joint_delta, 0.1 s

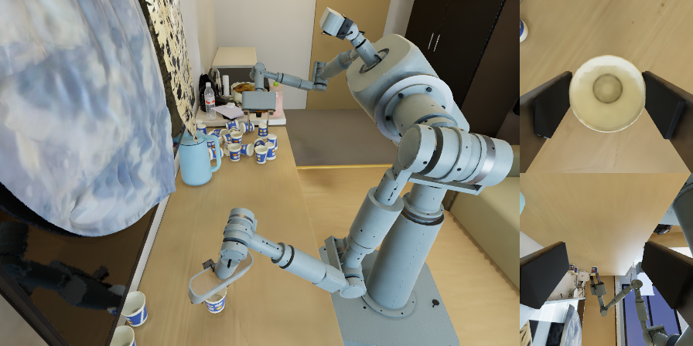R joints -15 37 71 -97 103 94 109, 444 -314 242, -8 70 -71, -99 -12 -1, 77. L joints -144 -94 81 -121 -16 112 45, 460 416 104, 30 -29 -91, -69 -72 0, 68. Camera 265 859 813, 12 -82 -57, -99 -14 0

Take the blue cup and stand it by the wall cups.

R497502498499498499499499 L504522442473504543513499
